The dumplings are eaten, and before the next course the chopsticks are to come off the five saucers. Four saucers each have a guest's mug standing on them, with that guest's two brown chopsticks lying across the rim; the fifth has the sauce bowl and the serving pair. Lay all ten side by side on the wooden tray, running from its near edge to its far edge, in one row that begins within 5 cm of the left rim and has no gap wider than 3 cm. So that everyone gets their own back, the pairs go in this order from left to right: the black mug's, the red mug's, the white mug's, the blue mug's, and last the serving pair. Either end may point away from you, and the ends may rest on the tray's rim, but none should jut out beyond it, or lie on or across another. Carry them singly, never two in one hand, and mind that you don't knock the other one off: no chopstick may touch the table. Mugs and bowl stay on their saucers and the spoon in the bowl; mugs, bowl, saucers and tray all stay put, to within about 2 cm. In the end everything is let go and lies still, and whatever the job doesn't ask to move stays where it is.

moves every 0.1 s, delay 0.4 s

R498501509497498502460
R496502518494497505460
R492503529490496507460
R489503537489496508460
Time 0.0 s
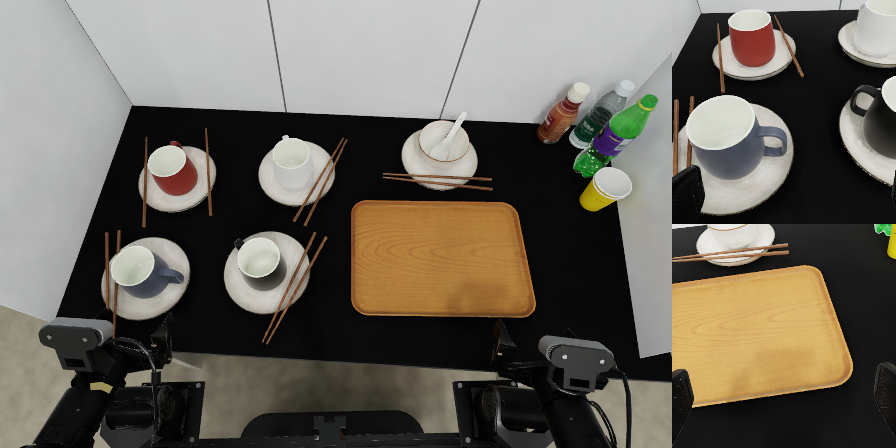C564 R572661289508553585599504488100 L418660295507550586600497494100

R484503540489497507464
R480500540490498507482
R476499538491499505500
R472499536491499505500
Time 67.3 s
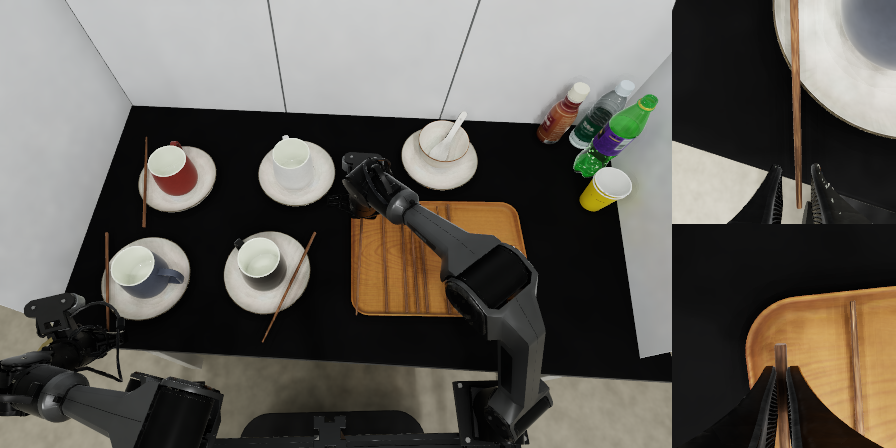C564 R510698360503597525600499493005 L386694293488591541597501525016

R503506506501499502496
R504508505
R504508504500499501496
R502506503
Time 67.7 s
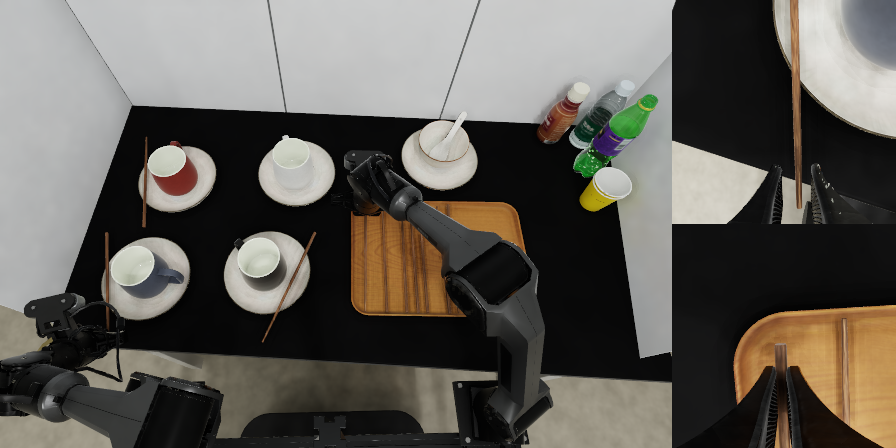C564 R511698362502597525600498496005 L386694293488591541597501525016

R501503502
R501501502
R501500502
R501500502
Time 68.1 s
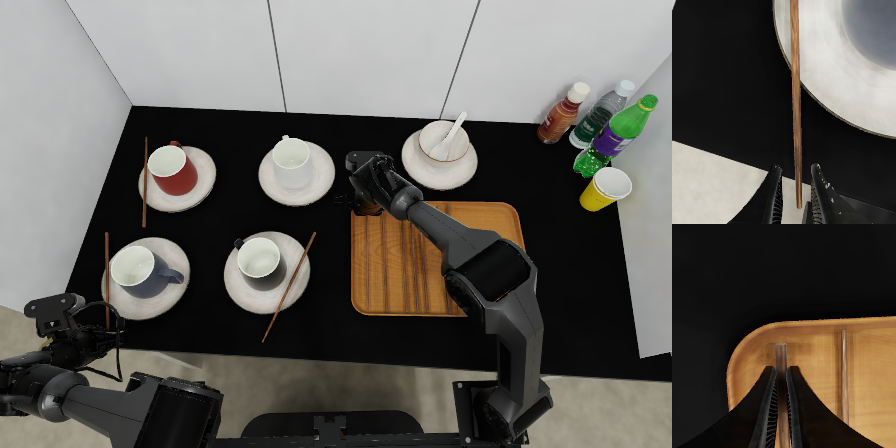C564 R512701363502597525600498498005 L386694293488591541597501525016

hold
hold
hold
hold
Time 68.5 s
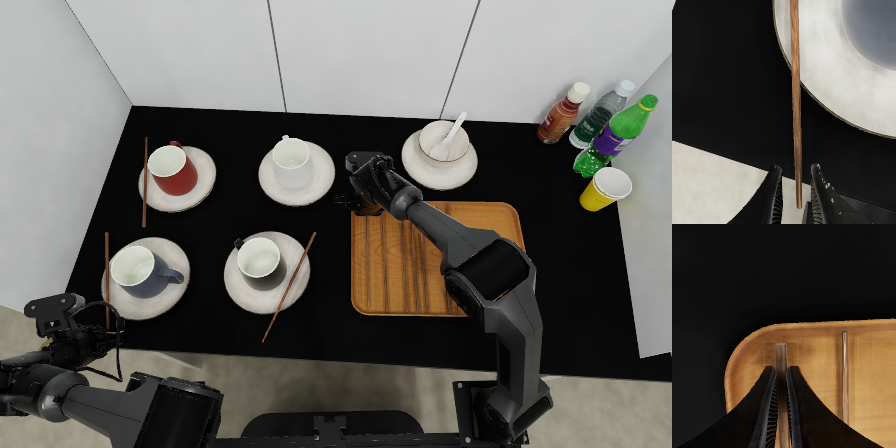C564 R512701363502597525600499498005 L386694293488591541597501525016

hold
R500501500 L501504502
R499502500 L501508504
R499502500 L501508503
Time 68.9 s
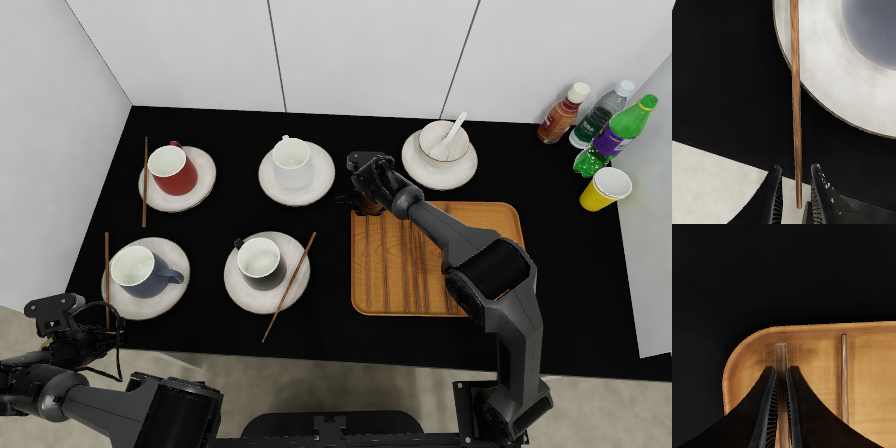C564 R512702364501597525600499498005 L386694293488591541597501525016

R500503500 L500509503
R500504500 L500508503
R500505500 L500509504
R500505500 L500509505
R500505500 L499508505
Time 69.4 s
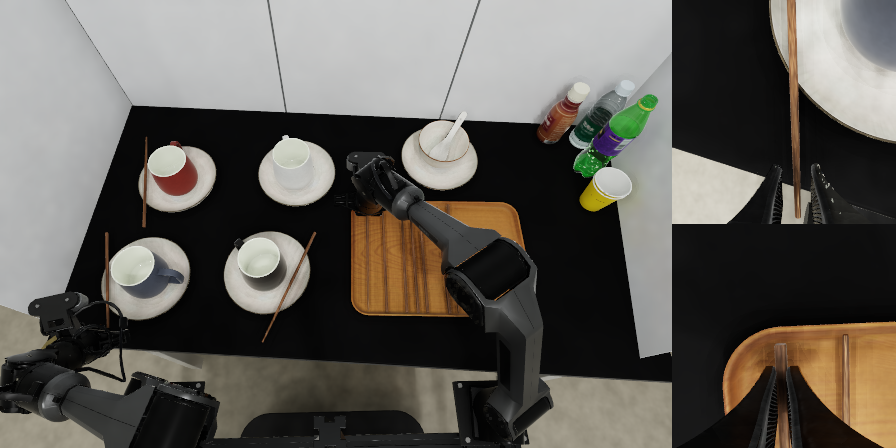C564 R512702364501597525600500498005 L386696293488591541597502525016

R500506500 L499507505
R500505500 L500505504
R500504499 L501503502
R501503499 L501501501
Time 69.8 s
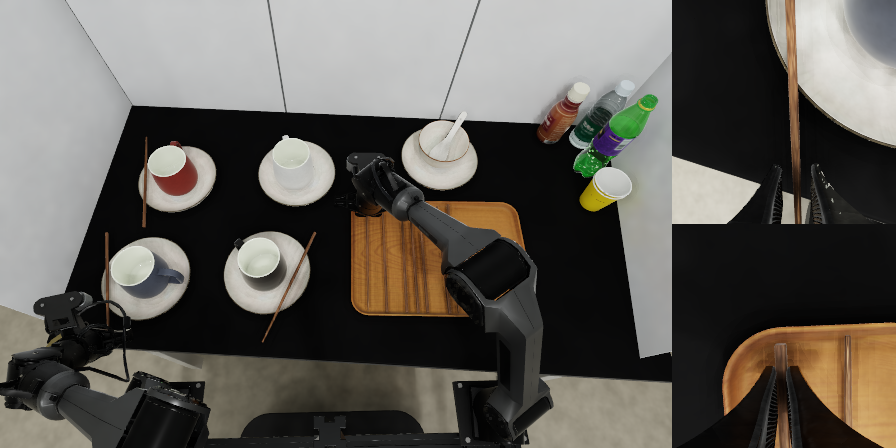C564 R512703364500597526600500498005 L386699294488591540597502524016

R501503500
R500502500
hold
hold
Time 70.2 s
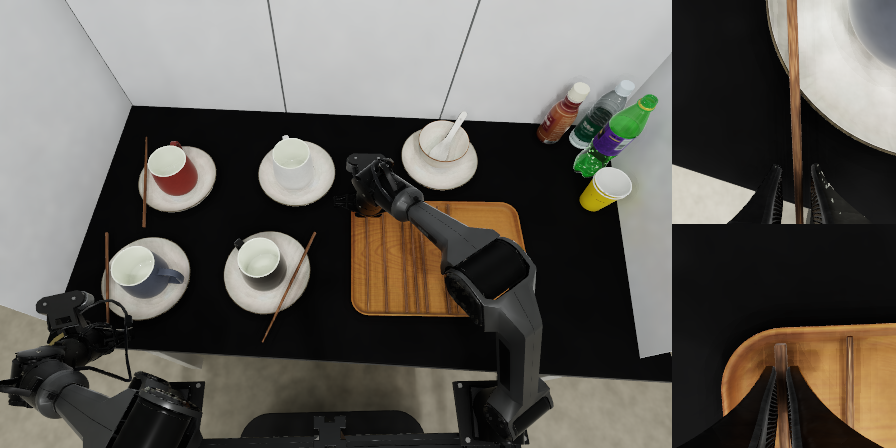C564 R512703364500597525600500498005 L386700295488591540597502524016

hold
hold
hold
R500500500500500500514 L500500500500500499484
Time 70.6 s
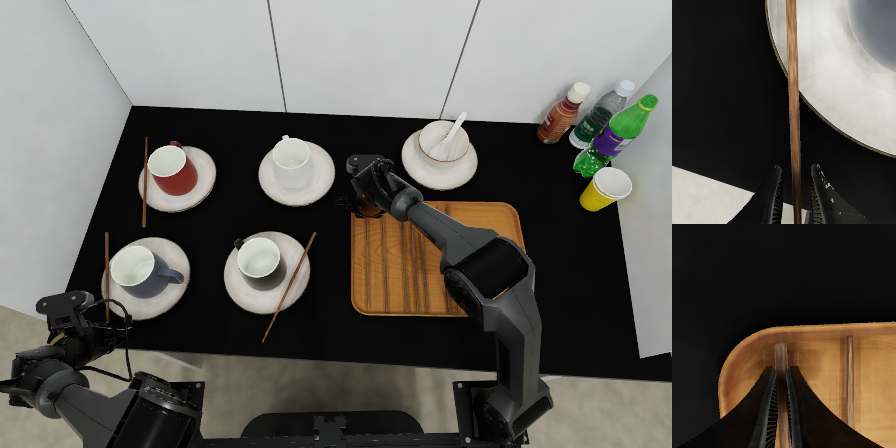C564 R512704363501597525600500498005 L386700295488591541597502525016

R500500500500500500512 L500500500500500499484
R500500500500500500507
hold
hold
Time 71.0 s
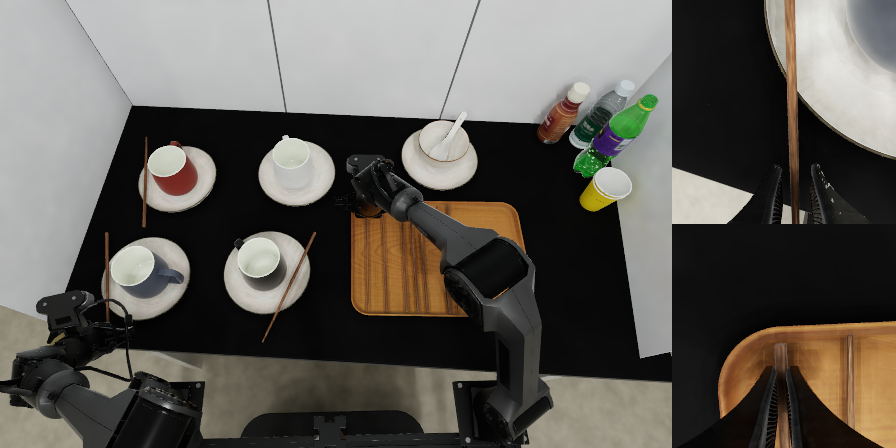C564 R512704363501597525600500498007 L386700295488591541597501525010

hold
R502492500 L500491501
R504484501 L499482502
R515478501501501500500 L499472507
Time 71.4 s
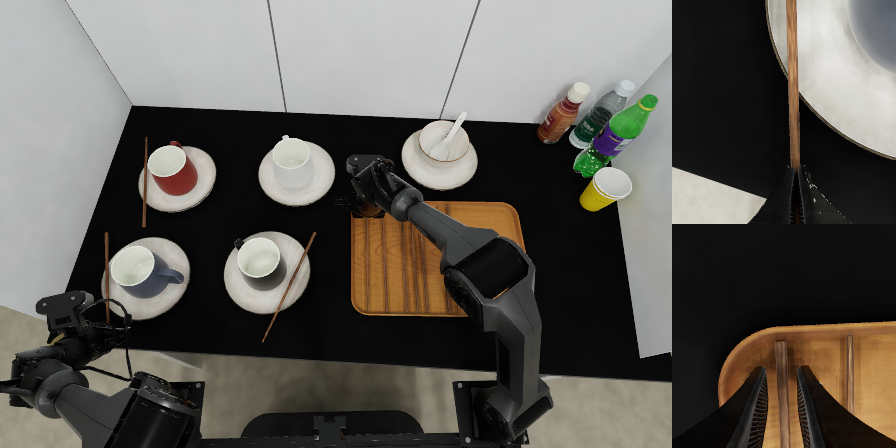C564 R512704363501597525600500498016 L386700295488591541597501525003

R526473501502502500500 L500465511501499500498
R535473500502502501500 L502462516
R540477497502502500500 L504462519502498500498
R542482495502502499500 L508464521502498499498
R540483494502502500500 L510466523503498499498
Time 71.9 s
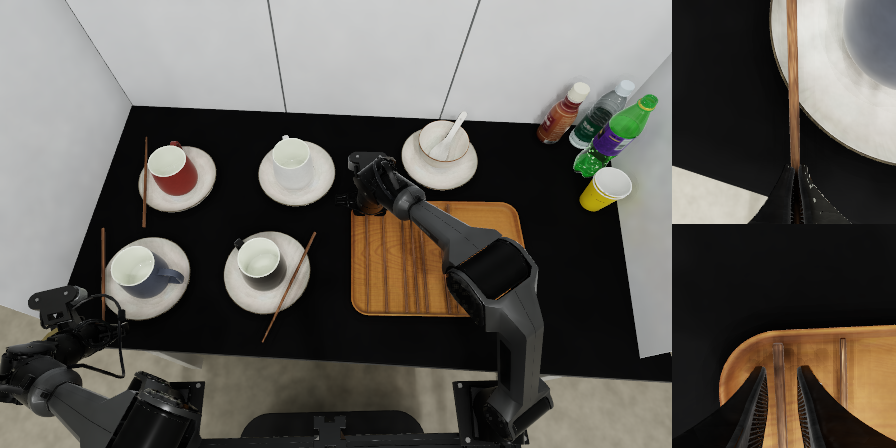C564 R514701364500596526600500497016 L385695297490591541597499525003

R539484495503502501500 L515468523503498498498
R539484496504502501500 L519471523503498497498
R539485495504502501500 L524475522502499497498
R538485494504502501500 L528478521501499497498
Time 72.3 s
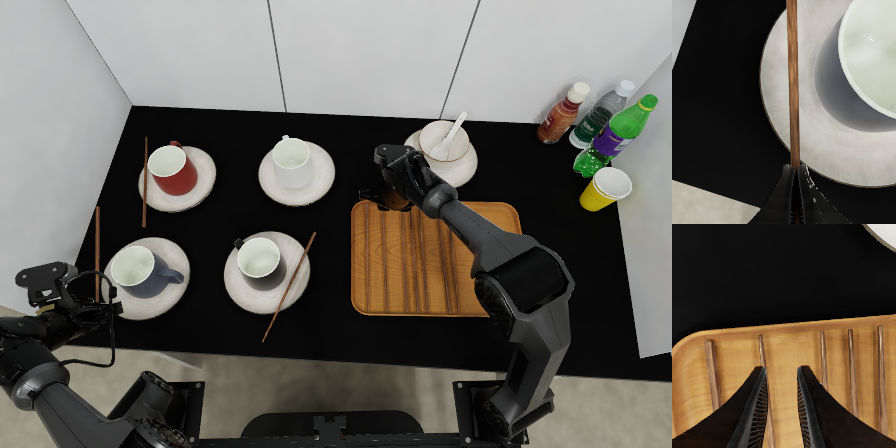C564 R527695363502596528600500493016 L388683304492590542597497525003

R538486493505502501500 L532483518500500496498
R537486492505502501500 L534486516500500496498
R537486492505502501500 L535490514500501497498
R537486493505502501500 L536493513500502497498
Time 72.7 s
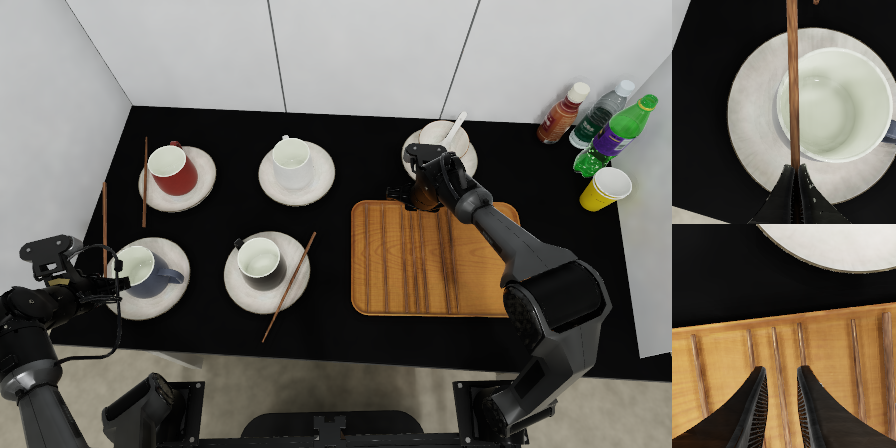C564 R540691361503595530600500490016 L395674312496589544597493524003

R537485494505502500500 L537495511500502498498
R537485494506502500500 L538495510500502498498
R537484494506502500500 L538496508500503499498
R537484494506502501500 L538496508501503499498
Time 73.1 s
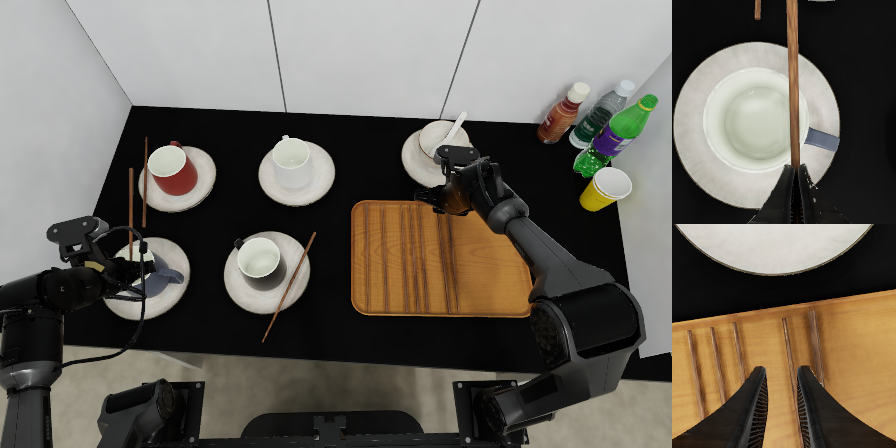C564 R553687359504594534599500487016 L408670317501590544597488521003

R537484495506502500500 L539497507502503499498
R537484495506502500500 L539497506502503499498
R536484494506503500500 L540496506503503499498
R536485494506503500500 L541496507504503499498
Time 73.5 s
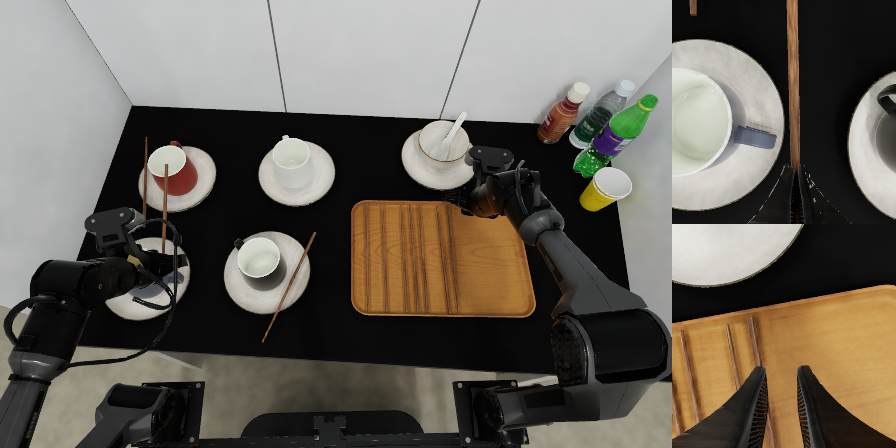C564 R566683356506592539599500484016 L422670319506591542598486516003

R536485493507503499500 L541496507504503498498
R537485492507503499500 L542496507504503497498
R537485491507503499500 L543495507505503497498
R537485491507503499500 L544496507504503497498
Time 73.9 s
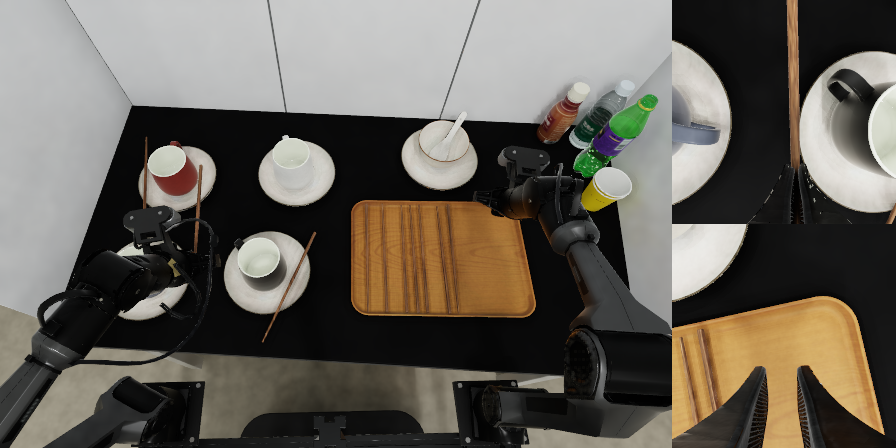C564 R580679354508590543598500480016 L435671319509592539598485511003

R536486491507503498500 L545497507504502497498
R536486491507503498500 L545497507504502497498
R533486492507503498500 L545498507504502496498
R530487493506503498500 L545498507503502496498
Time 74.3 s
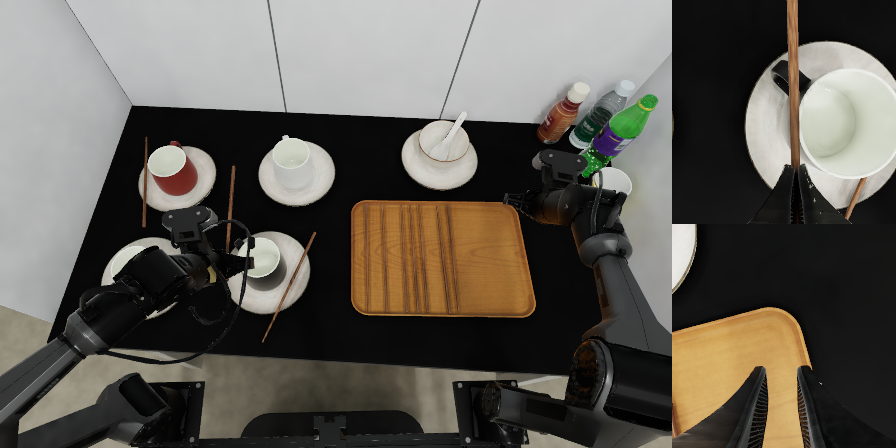C564 R593676351512587547597500476016 L449672320511591539599485507003

R518490496505502498500 L545499507503502496498
R508492499504500499500 L545500507503502497498
R502493501503500499500 L545502507503502497498
R500494500 L546503507503502497498
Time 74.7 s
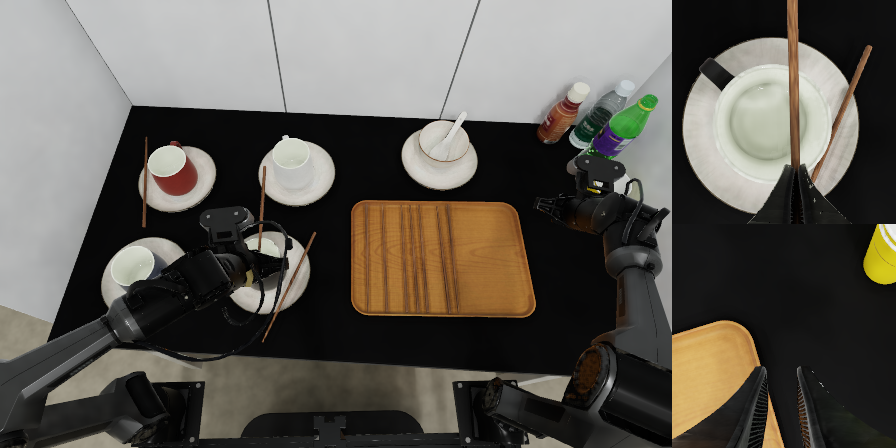C564 R605673348515584552596500471016 L463674320514591539599484504003

R500494500 L546503507503501497498
R500494500 L546503507502501496498
R500496500 L545504507502501496498
R500498500 L545504507502501496498
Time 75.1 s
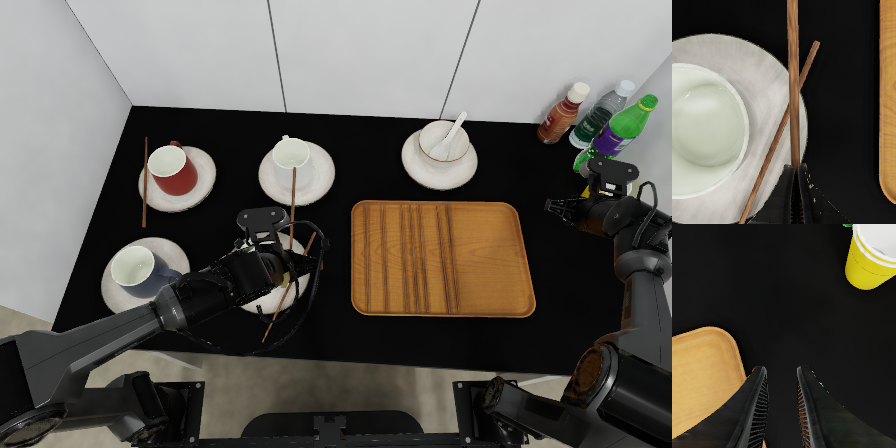C564 R608672347517583553596500471016 L477677321515591538598483502003

L546505506502501497498
L546505505503501497498
L545505504503501497498
L544505503503501497498
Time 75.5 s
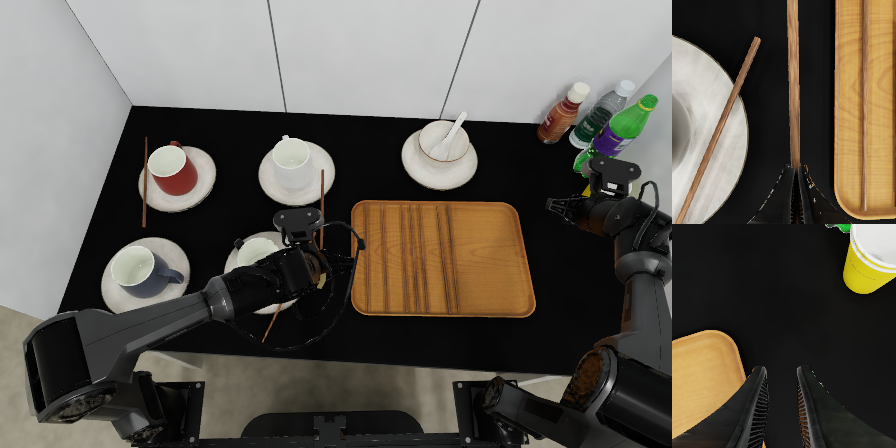C564 R608671347517582554596499470016 L491680323516591537598482502003

L545504501503501497498
L544504500503501497498
L543504497503500497498
L542504496503500497498
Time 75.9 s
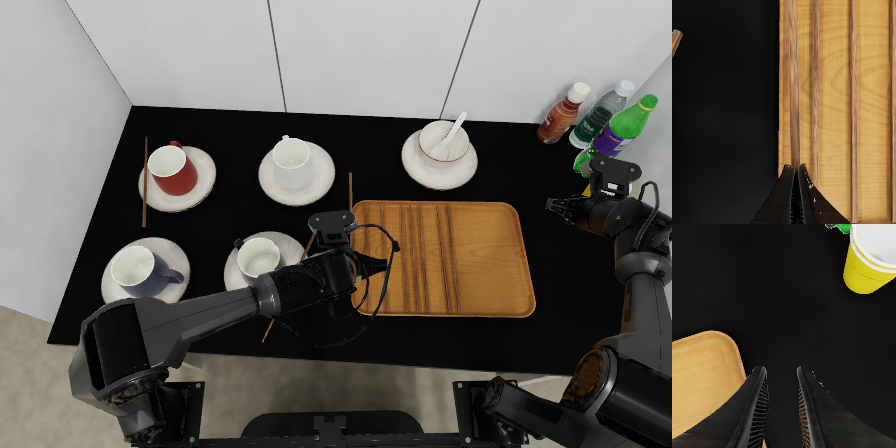C564 R608670347517582554595500470016 L505685324518591537598481501003

L542504494503500497498
L542504493503501497498
L541505490503501497498
L539504489504500497498
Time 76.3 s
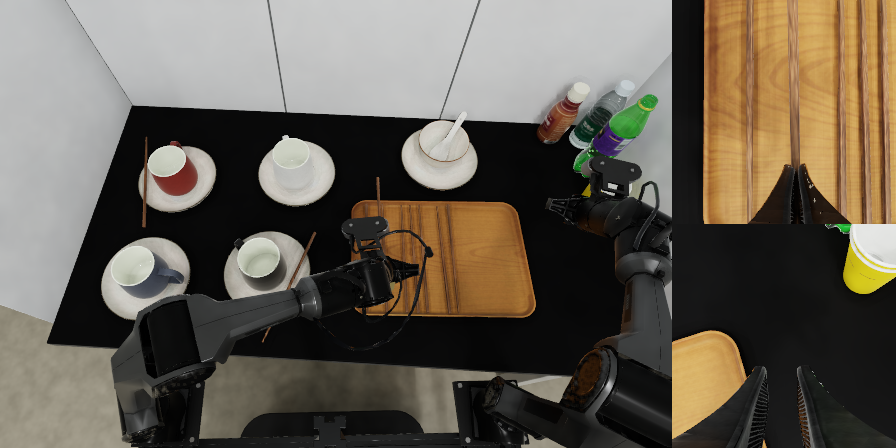C564 R608670347517582554595500470016 L520689323520591537598479500003

L527500492504500497498
L522500493503500497498
L521500493503500497498
L521499493503500497498
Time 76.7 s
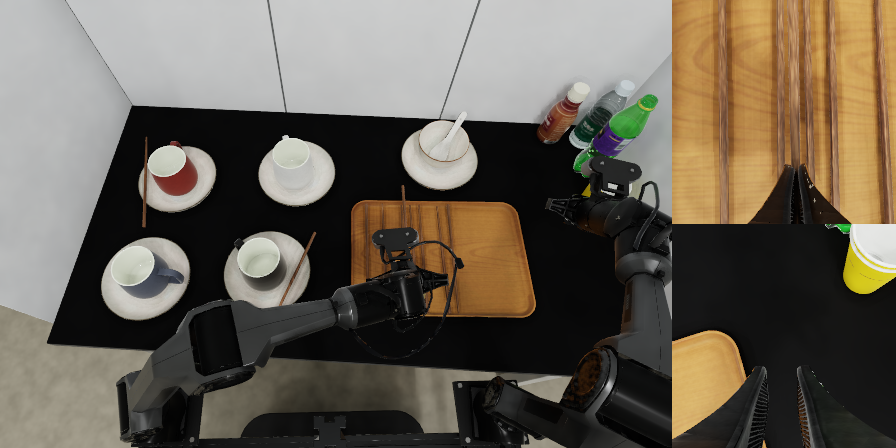C564 R608670347517582554595500470016 L534694320522590538597477499003

L518498493503500498498
L514498494503500498498
L511498496503500498498
L509498497503500498498
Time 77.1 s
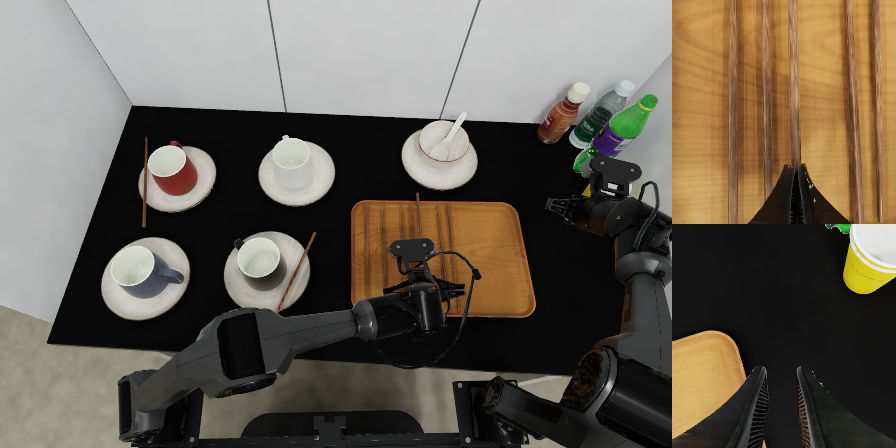C564 R608670347517582554595500470016 L541698317523589539597475499003

L508498498503500498498
L509497498503500497498
L509496497503500497498
L510495497502500497498
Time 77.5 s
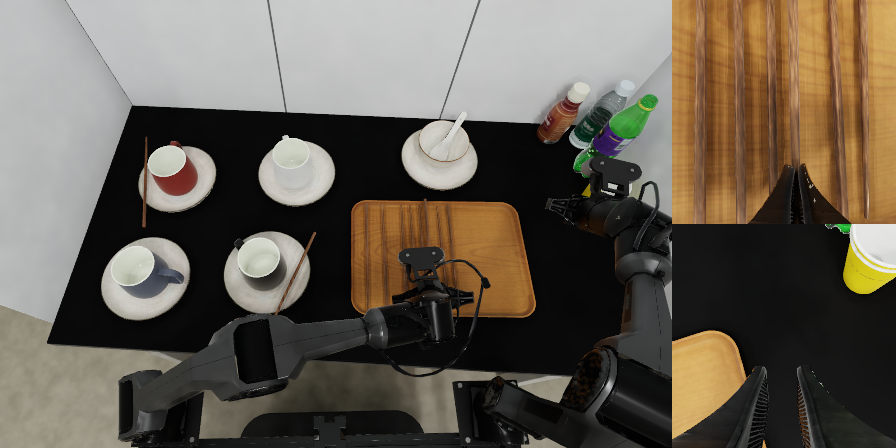C564 R608670347517582554595500470016 L545700315523589540597475498003

L509493498502501497498
L507491499502501497498
L505491500502501497498
L505490500502501497498
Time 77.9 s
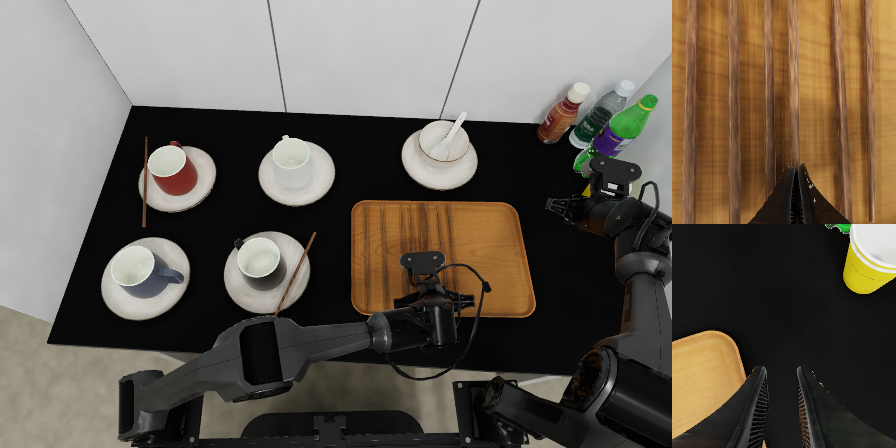C564 R608670347517582554595500470016 L546703314523589540597476499003

L505490500502501497498
L505491500502501497498
L504491500502500498498
L503492499
L502493500
L501495500
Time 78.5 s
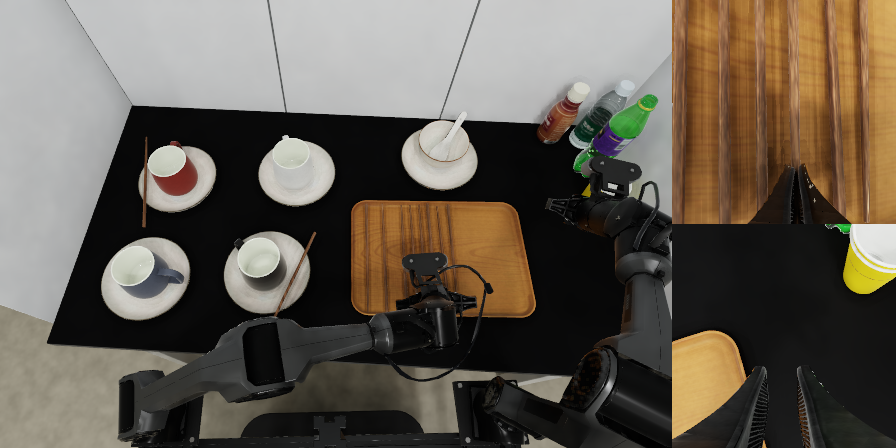C564 R608670347517582554595500470016 L547703314524588540597475499003

L500497501
L499498501
hold
hold
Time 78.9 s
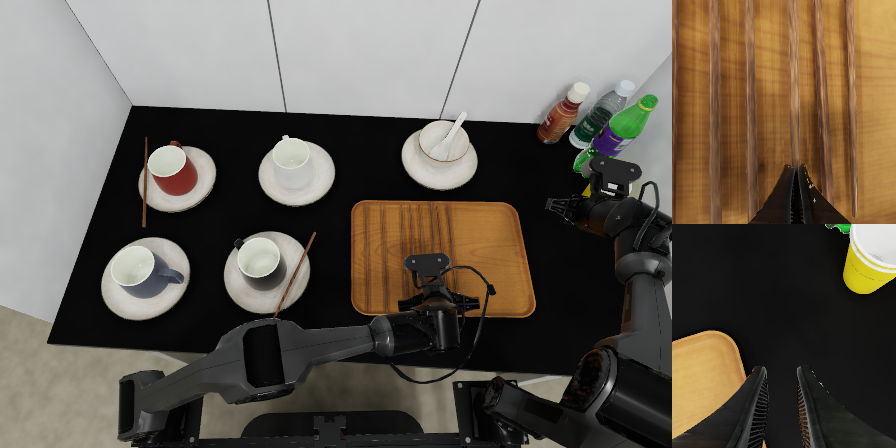C564 R608670347517582554595500470016 L548702313525587541596473498003

hold
hold
hold
L500503500
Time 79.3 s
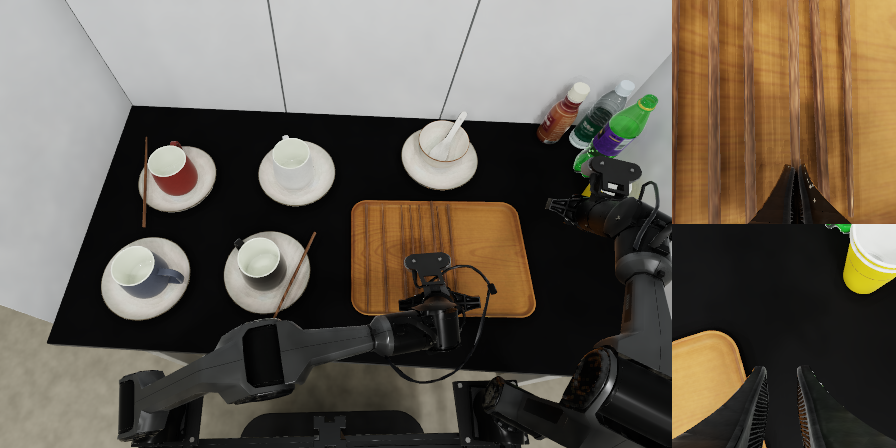C564 R608670347517582554595500470016 L548701313525587542596473498003

L500506500
L500509500
L500511500
L501510499
L501508499
L501506500
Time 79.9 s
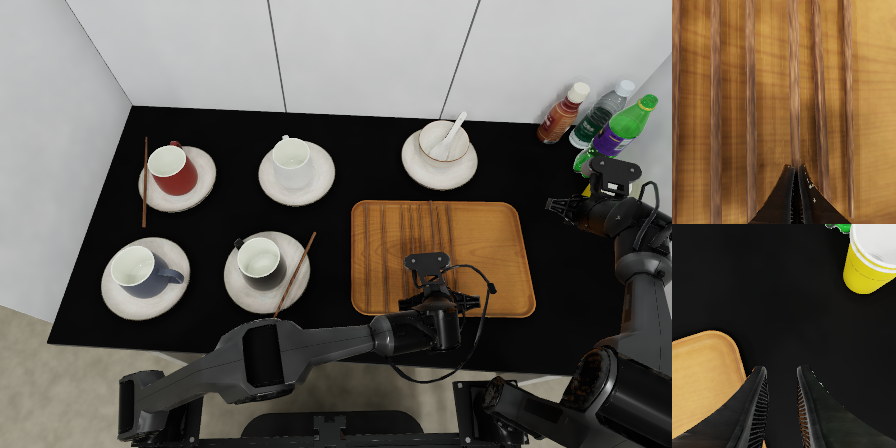C564 R608670347517582554595500470016 L548701314525587542596473499003

L501507499
L500507499
L500507499
L500506500
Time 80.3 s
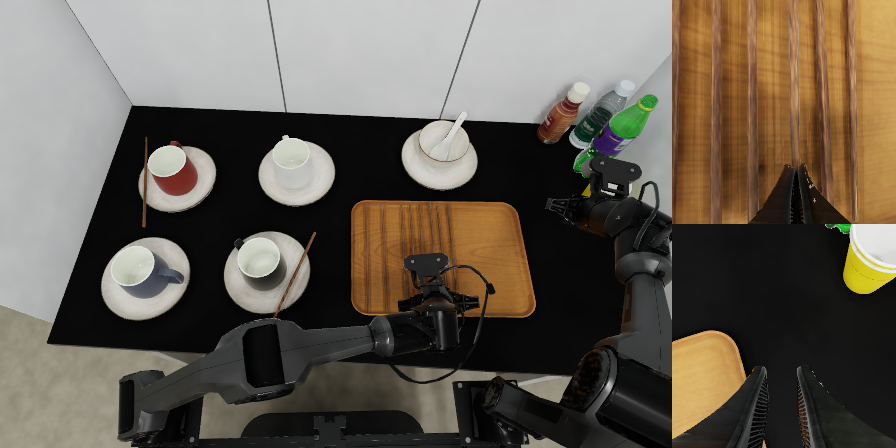C564 R608670347517582554595500470016 L548702314525587542596473499003

L501504500
L500503500
L500502500
hold
hold
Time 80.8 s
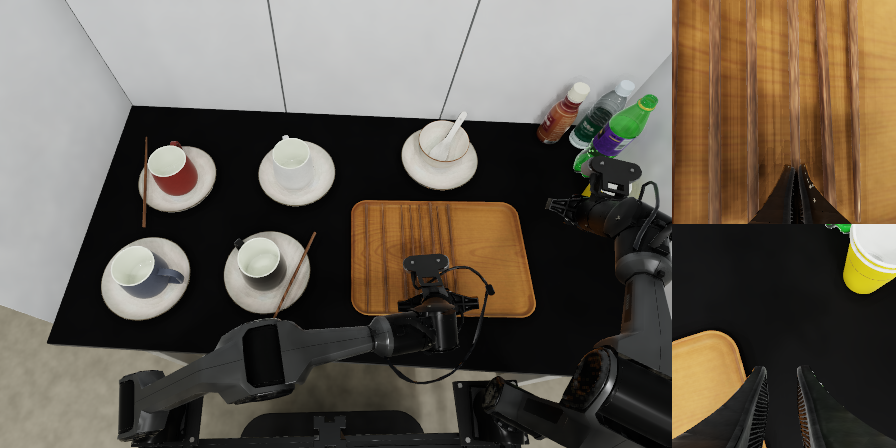C564 R608670347517582554595500470016 L548703314525587542596473498003

hold
hold
hold
L500500500500500500514
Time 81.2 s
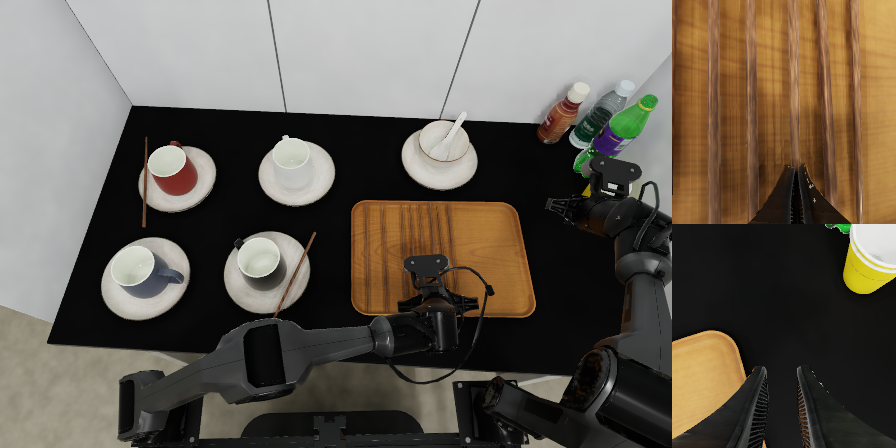C564 R608670347517582554595500470016 L548704313525587542596473498003

L500500500500500500514
L500500500500500500509
hold
hold
hold
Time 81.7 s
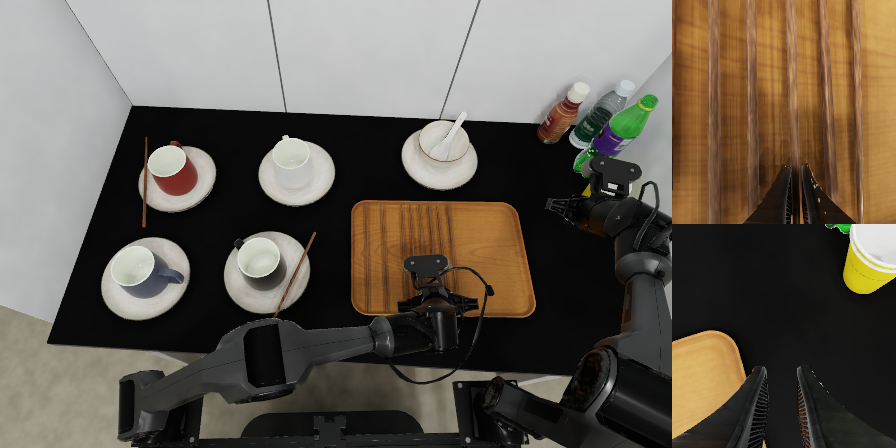C564 R608670347517582554595500470016 L548704313525587542596473498011

R492501500499499501500 L496492502
R483502501498499502500 L491485505
R472504501497500504500 L481480513499500501500
R463505500496500505500 L472477520499499502500
R460507498495499505500 L466480526498498503500
R460508497494499504500 L463484526497498504500
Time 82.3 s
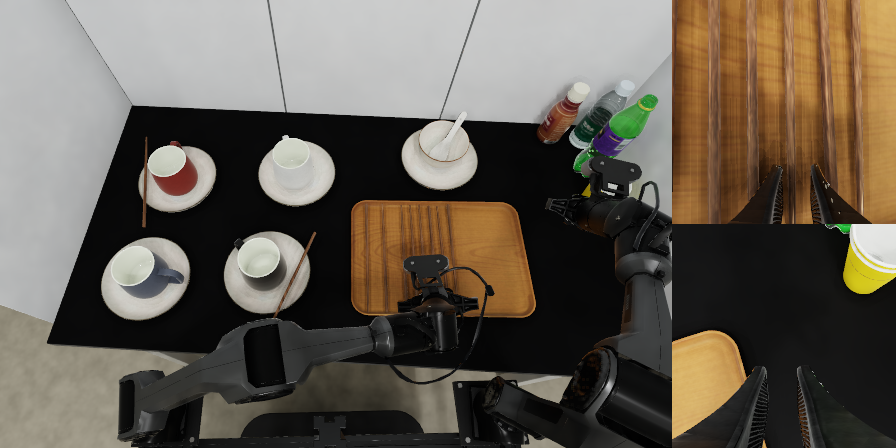C564 R607670348517582555595500470016 L548703313525587542596473498015

R461508497494500504500 L462488524497499504500
R461508497494500504500 L461489522496499504500
R462508497494500504500 L461490521496499503500
R462508497494500503500 L462490520496499503500
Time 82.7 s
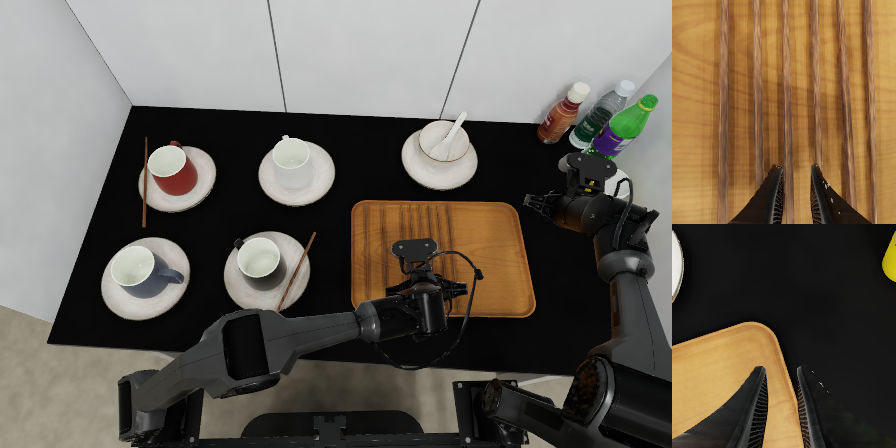C564 R596671349512583554596504471016 L540697320523588542597475499015

R463508496494501503500 L462490519497500502500
R464508496494501503500 L463490518497500502500
R465509497494501502500 L462491517497500501500
R465509497494500502500 L462491517497499501500
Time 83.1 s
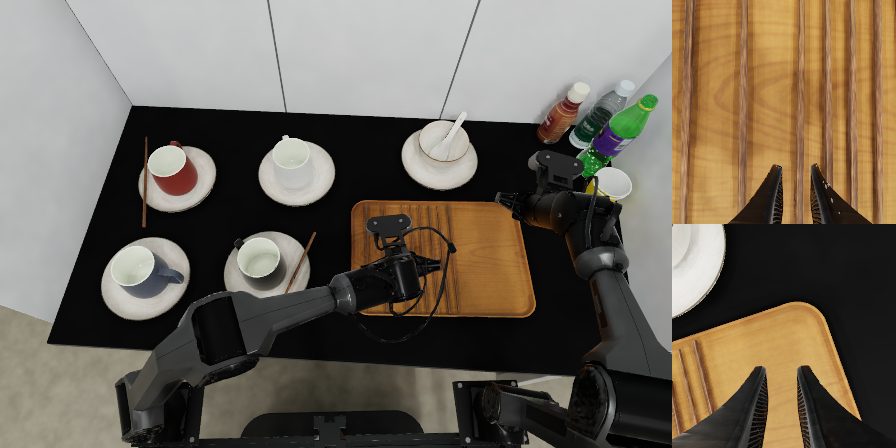C564 R583672350508586551596508471016 L527694329518590539598480502015

R466510498494500502500 L462492517
R466509498494501501500 L462492516498499501500
R467509498494501501500 L462492516
R467509498494501501500 L462492516498500501500
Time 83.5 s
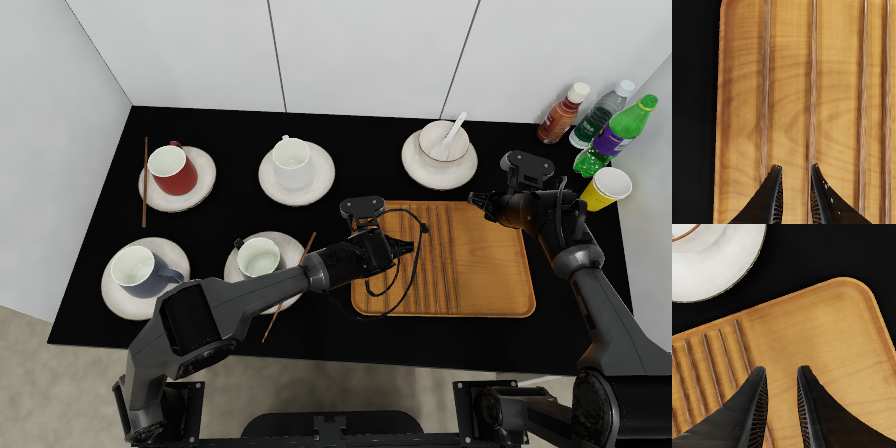C564 R570674349505588548595511471016 L515691335514592536599483503015

R468509497495501501500 L462492516
R468510497495501500500 L462493516498500500500
R469510497495501500500 L462493515499499500500
R469509497495501500500 L462493515499499501500
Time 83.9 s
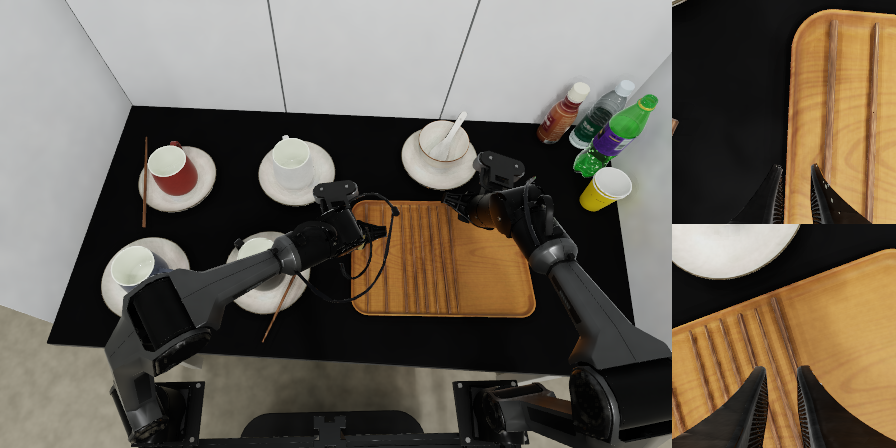C564 R559676349502590544595513470016 L502689341512593535599486505015

R470509497495501500500 L462493514
R470509497495501500500 L462494514500500500500
R470509497495501500500 L461495513500499500500
R470508497496501499500 L461495512500499500500
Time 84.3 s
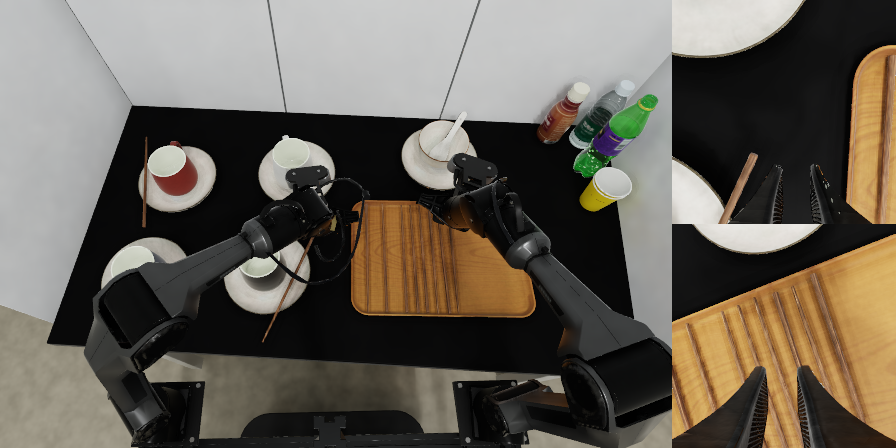C564 R547678349499591542594515470016 L489688348509594534599488507015

R471508497496501499500 L461495510500499501500
R472508497496501499500 L460496509
R472508497496501499500 L460497507500500500500
R472508497496501499500 L460497505500500500500
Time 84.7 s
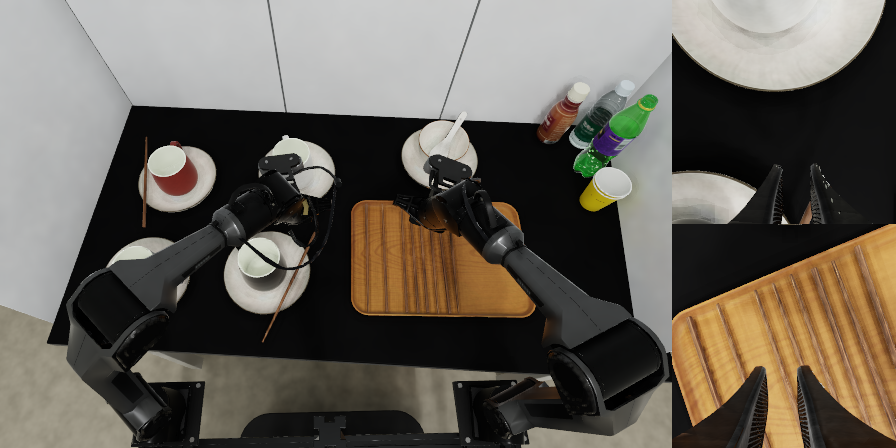C564 R537680348497592539594517469016 L476686353507594533599490508015

R473507497497501499500 L460498503500499500500
R473507497497501499500 L460499501500499501500
R473507497497501498500 L460500499
R474507497497501498500 L460500498500499500500
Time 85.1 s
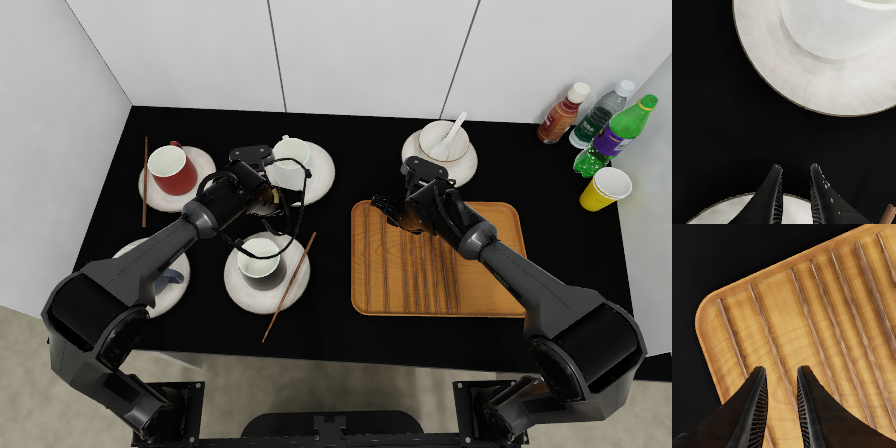C564 R526681348495593537593518468016 L462686357505594533599492509015

R475508497497502498500 L461500498500499500500
R475507497498502498500 L461501497500498500500
R475508496498501498500 L461501497
R476508496498501498500 L461502496500499500500
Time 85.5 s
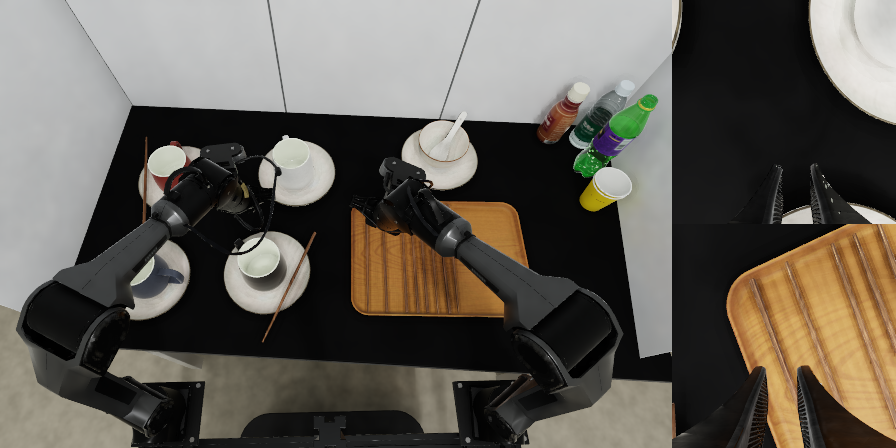C564 R516682348493593535592519467016 L447686357502595532599494510015

R476508496498501499500 L461501497501499500500
R477508496498501498500 L461502497501499501500
R477508496498501498500 L461501497
R477508495498501498500 L461501497501498500500
